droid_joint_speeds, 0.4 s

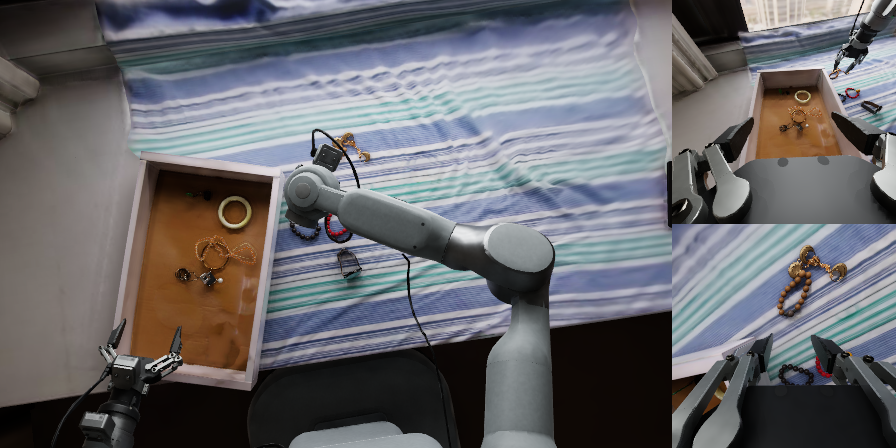R joints 2 73 -59 74 146 4 71, 547 -19 74, 19 -3 -98, -52 -85 -8, 55. L joints 119 -73 -71 -135 -24 28 35, 298 326 243, 77 -23 -59, -27 -96 1, 100. Camera 337 -35 1328, 8 -1 -100, -15 -99 0

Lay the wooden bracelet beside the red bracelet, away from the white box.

[0.00, 0.25, 0.26, -0.67, 0.21, 0.46, 0.16, 0.35, 0.00, 0.00, 0.00, 0.00, 0.00, 0.00, 0.00, 0.00]
